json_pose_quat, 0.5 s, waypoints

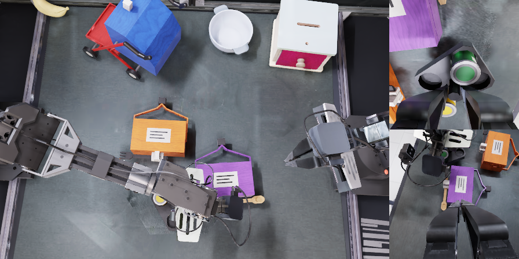R -69 -206 264, -19 70 -69, 97 26 -1, 0. L -148 16 78, 3 24 -97, -100 3 -2, 16. Camera -196 -25 939, 26 0 -97, 4 -100 1
{"right": {"position": [-0.069, -0.206, 0.264], "rotation": [0.314, -0.562, -0.728, -0.237], "gripper": 0.000}, "left": {"position": [-0.148, 0.016, 0.078], "rotation": [0.092, -0.693, 0.711, 0.076], "gripper": 0.016}}

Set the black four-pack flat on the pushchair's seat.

{"right": {"position": [-0.069, -0.206, 0.266]}, "left": {"position": [-0.148, 0.015, 0.100], "rotation": [0.085, -0.694, 0.711, 0.071], "gripper": 0.000}}
